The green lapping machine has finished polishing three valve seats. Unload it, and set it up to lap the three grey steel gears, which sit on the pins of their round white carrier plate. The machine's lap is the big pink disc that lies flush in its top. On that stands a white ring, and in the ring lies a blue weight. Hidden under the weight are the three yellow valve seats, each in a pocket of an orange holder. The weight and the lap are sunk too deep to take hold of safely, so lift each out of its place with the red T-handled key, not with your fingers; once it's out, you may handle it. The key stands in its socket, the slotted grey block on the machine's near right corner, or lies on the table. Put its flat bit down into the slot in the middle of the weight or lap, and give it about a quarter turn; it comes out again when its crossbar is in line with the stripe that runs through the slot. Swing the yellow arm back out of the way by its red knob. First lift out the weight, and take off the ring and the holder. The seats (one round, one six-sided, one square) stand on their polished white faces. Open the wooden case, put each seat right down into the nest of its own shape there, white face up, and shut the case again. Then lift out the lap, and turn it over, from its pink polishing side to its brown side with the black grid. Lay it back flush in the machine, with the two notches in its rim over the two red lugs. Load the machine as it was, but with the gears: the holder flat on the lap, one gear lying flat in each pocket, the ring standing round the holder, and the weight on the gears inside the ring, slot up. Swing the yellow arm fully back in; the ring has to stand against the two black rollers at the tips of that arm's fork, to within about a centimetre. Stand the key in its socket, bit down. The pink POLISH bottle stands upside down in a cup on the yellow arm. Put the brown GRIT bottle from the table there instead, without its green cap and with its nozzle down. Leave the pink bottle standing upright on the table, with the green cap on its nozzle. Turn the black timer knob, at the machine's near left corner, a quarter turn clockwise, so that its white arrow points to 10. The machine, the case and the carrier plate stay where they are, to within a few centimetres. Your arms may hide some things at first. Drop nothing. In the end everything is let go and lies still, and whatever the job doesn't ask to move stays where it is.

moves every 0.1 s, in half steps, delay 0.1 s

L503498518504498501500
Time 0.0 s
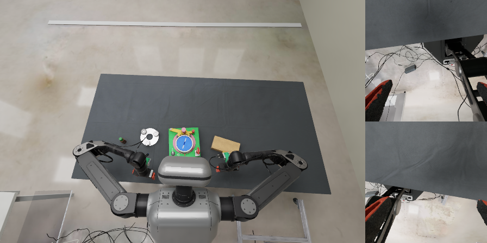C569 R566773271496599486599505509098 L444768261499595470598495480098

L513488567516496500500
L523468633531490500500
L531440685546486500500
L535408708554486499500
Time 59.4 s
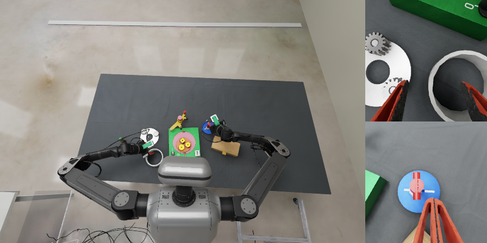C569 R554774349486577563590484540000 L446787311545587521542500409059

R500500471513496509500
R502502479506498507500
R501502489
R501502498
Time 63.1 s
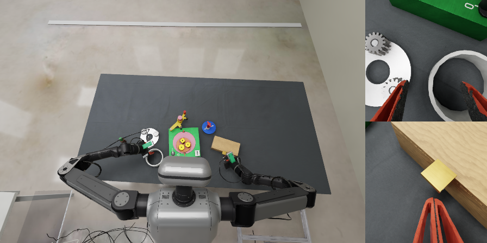C569 R575802298469572562589500545000 L446787311545587521542500409059

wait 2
R496508507
R492516517
R489520522
R488516518501498502500
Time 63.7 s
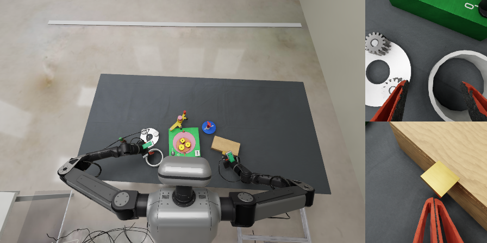C569 R574804300469572562589500545000 L446787311545587521542500409059

R488518518
R489520520
R488516516
R491500507
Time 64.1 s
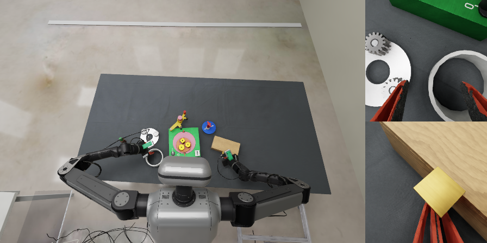C569 R572807304469571563589499545000 L446787311545587521542500409059

R500492500
R503480495
R500472494
R503476497
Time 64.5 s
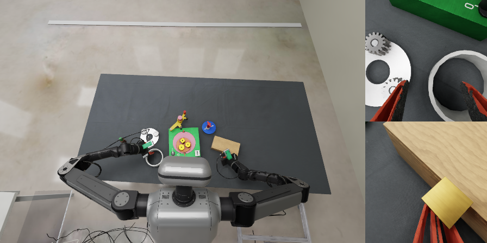C569 R571804303467572562589501546000 L446787311545587521542500409059

R508478500
R509472502
R507464504
R504460507
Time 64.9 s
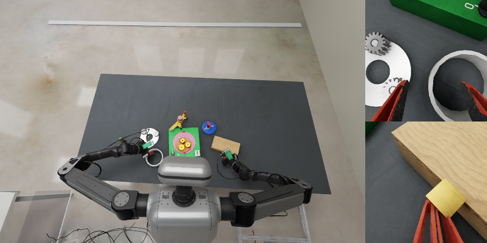C569 R571801302468573561589502545000 L446787311545587521542500409059

R505468509
R505468511
R506466513
R504460515
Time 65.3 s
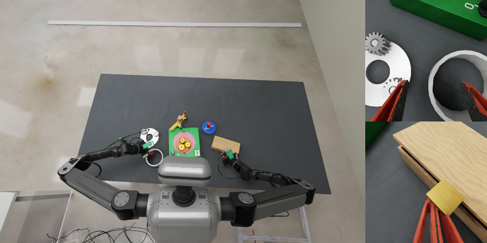C569 R572796302468573560589502545000 L446787311545587521542500409059

R505458517
R505460517
R508462521
R508462521
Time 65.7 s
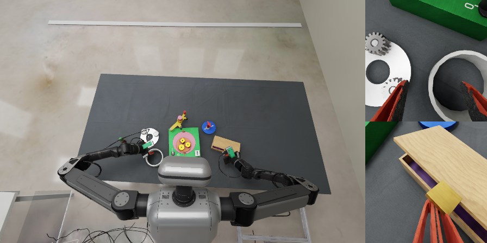C569 R572791304468573560589502545000 L446787311545587521542500409059

R506462523
R507462525
R506468521
R506468523
